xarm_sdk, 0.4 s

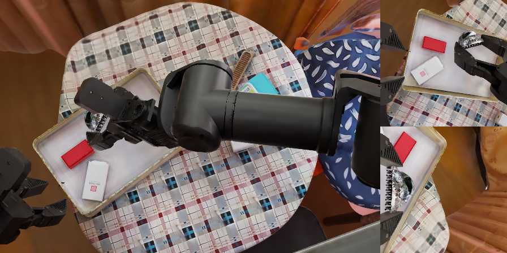R 456 144 71, 39 46 -80, 74 -67 -1, 74. L 319 269 136, 17 -30 -94, -87 -50 0, 43. Camera 155 52 970, 24 -8 -97, -34 -94 0
right.set_servo_cartesian([455.7, 144.2, 70.9, -179.0, -37.0, 47.4])
right.set_gripper_position(586)
left.set_servo_cartesian([319.5, 268.8, 135.9, 179.9, -20.2, -60.1])
left.set_gripper_position(343)

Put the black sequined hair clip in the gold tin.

right.set_servo_cartesian([454.1, 144.4, 45.1, -179.0, -37.0, 47.6])
right.set_gripper_position(262)
left.set_servo_cartesian([319.2, 268.6, 135.9, 180.0, -20.2, -60.1])
left.set_gripper_position(348)
